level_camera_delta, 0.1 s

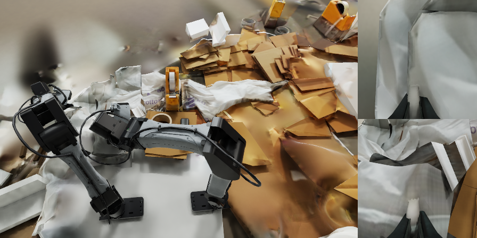R -225 657 410, -34 68 64, 94 23 26, 9. L -540 798 581, -18 88 44, 98 17 6, 9. Camera 838, -1 82 57, 100 1 0

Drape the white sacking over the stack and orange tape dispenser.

R483515511497490497491 L458493501509498495491
